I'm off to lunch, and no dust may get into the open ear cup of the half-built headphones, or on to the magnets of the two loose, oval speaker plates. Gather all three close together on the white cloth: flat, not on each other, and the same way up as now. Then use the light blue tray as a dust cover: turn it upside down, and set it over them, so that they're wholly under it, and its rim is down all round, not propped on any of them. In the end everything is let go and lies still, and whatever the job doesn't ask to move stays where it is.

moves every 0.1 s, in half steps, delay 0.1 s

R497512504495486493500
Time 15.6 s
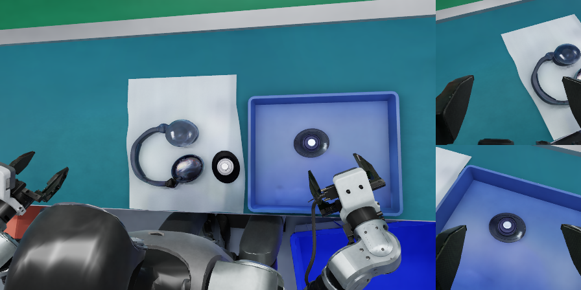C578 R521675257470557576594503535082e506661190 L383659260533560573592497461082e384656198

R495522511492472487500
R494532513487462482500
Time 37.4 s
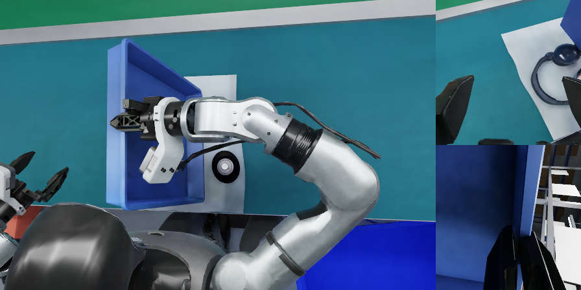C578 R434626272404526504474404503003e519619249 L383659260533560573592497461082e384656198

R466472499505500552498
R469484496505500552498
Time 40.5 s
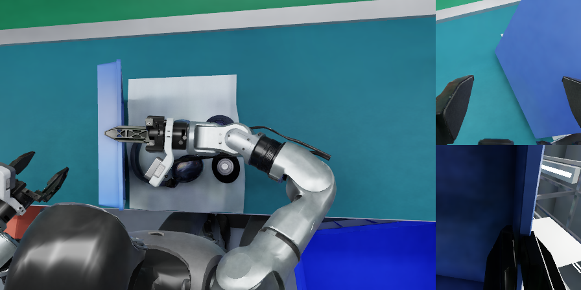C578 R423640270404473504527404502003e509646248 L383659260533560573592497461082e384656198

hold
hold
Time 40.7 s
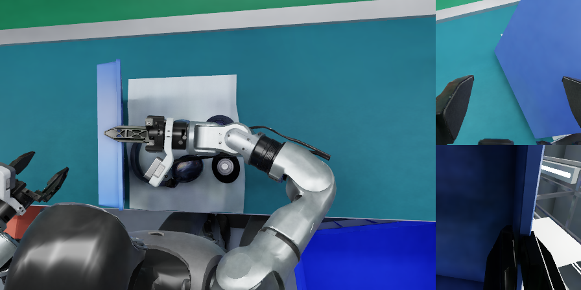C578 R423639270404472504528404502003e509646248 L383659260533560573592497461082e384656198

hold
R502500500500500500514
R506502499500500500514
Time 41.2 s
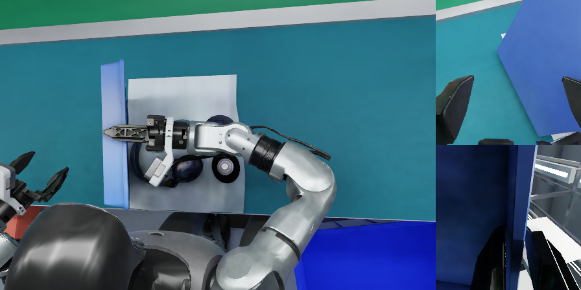C578 R424638270404471505529404501019e510646248 L383659260533560573592497461082e384656198

R518496500498500488526
R522496501500500484517
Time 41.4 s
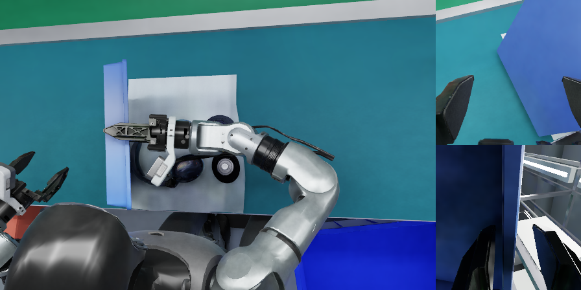C578 R425638270404472505528404501035e511645248 L383659260533560573592497461082e384656198

R526500501499500478523
R526502499499500474515
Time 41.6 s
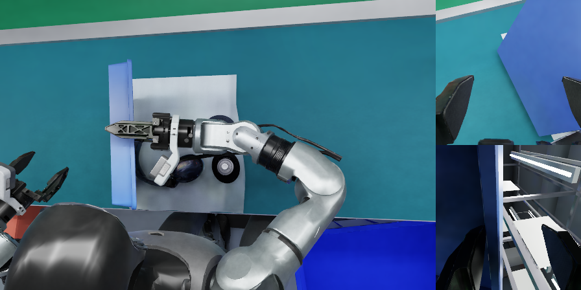C578 R428637271403477505523403501050e513643248 L383659260533560573592497461082e384656198

R526510497498498470521
R526518497500498468514
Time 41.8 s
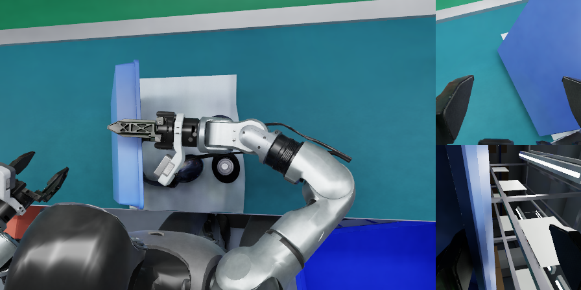C578 R430637271401484505516401500064e516640247 L383659260533560573592497461082e384656198

R528530500499500466513
R530538500499500464507
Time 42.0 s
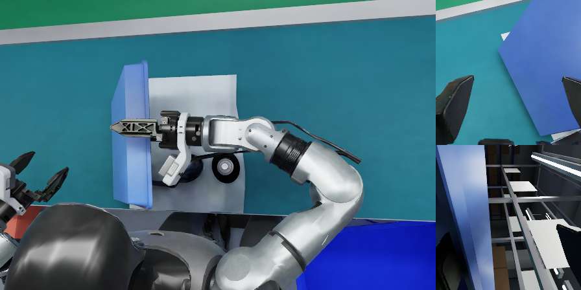C578 R432638270400494505506400500075e518636247 L383659260533560573592497461082e384656198

R531548502499500462500
R528556500499500460500
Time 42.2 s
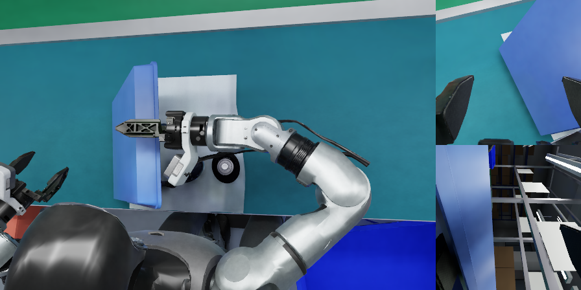C578 R435641270400504504496400499080e520634246 L383659260533560573592497461082e384656198

R531564502498502456500
R533570504498502454500
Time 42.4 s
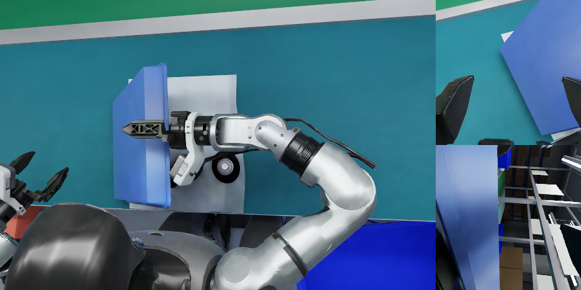C578 R437645270401515504485401499080e521631245 L383659260533560573592497461082e384656198

R533576502500502454500e505496495
R533578502500500454500e502502498
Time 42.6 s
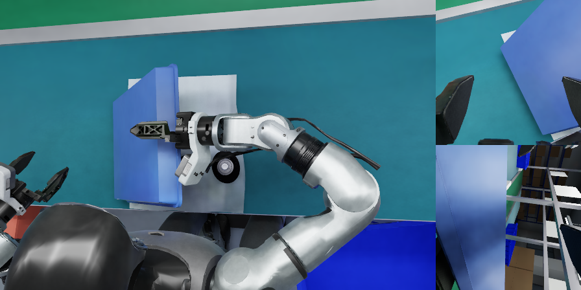C578 R439650270404528504472404499080e522630245 L383659260533560573592497461082e384656198

R537584505502502453500
R539588507502502453500
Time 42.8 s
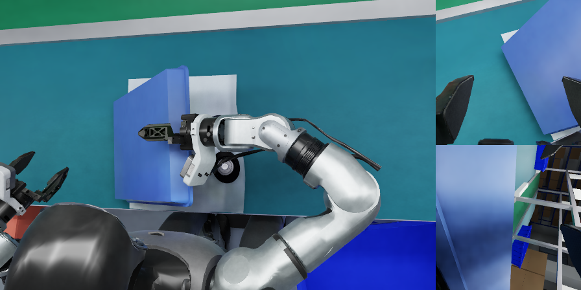C578 R441656270408540504460408499080e522630245 L383659260533560573592497461082e384656198

R543592506500502458500
R547592506501502462500
